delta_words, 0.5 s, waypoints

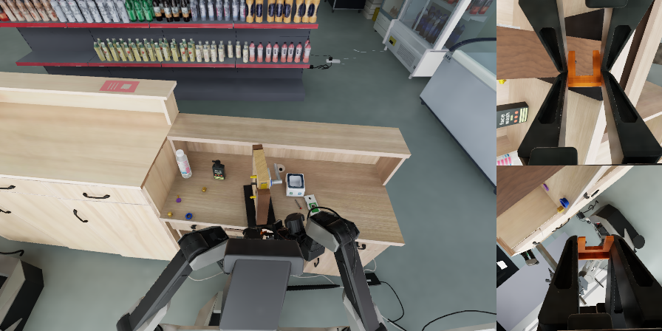R 68 901 413, -71 53 47, 16 76 -63, 24. L 51 896 403, 44 51 74, 15 77 -62, 24. Camera 1013, 0 76 65, 100 0 0

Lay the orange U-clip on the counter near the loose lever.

R right 0 tipaway 0 close 24 L up 1 near 1 tipaway 0 open 14
